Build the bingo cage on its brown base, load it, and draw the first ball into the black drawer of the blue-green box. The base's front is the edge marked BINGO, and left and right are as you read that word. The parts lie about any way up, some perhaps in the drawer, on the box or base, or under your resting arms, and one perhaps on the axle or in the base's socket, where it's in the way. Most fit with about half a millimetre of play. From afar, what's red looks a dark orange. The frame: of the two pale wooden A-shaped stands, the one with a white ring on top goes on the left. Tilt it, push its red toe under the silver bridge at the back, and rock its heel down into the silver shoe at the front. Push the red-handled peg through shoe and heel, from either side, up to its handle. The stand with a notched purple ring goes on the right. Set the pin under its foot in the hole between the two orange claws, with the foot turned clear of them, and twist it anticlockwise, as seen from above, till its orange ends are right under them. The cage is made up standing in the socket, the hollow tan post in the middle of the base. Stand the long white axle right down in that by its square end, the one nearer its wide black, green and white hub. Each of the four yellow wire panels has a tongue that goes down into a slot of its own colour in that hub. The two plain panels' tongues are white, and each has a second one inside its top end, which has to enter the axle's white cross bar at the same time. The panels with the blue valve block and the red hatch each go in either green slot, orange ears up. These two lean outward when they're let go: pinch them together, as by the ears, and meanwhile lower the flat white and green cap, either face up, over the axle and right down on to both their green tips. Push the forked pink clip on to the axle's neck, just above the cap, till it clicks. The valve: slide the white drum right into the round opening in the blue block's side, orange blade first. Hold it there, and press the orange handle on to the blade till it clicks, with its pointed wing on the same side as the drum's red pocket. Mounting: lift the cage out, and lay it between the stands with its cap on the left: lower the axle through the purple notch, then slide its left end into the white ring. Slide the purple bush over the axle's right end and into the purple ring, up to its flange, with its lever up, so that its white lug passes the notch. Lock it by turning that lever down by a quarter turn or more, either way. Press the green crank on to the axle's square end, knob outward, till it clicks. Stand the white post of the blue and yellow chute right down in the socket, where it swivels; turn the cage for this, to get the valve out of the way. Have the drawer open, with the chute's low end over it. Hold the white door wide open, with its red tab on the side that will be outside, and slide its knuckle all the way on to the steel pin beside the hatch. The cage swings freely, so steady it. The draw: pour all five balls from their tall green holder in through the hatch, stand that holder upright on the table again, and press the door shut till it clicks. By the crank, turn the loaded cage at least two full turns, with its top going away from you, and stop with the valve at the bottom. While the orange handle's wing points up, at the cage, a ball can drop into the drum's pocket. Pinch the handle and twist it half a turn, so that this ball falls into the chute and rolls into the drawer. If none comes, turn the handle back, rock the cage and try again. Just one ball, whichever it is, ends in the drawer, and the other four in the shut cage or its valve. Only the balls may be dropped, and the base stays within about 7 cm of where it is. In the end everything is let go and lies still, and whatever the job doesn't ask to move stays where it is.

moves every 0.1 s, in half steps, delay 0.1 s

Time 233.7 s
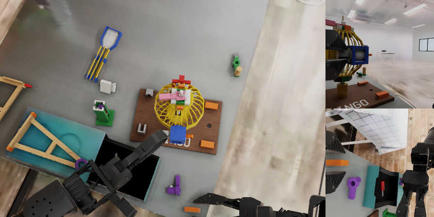C571 R522747264408539508509499600035e639666234 L502718310575504566498600496017e387683220

hold
R500500500498500499465
R500500500498500499465
R501498498500500500475
R500498500500500500489
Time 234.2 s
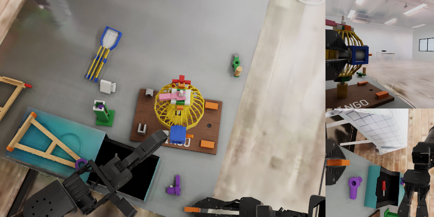C571 R522748264408539508509500600012e639665234 L502717310575504566498600496017e387683220

R500498500500500500489
R500498500500500500489
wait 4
R500488500e504492495
R500464500e511478484
R499456502e512474480
R499472504e507486489
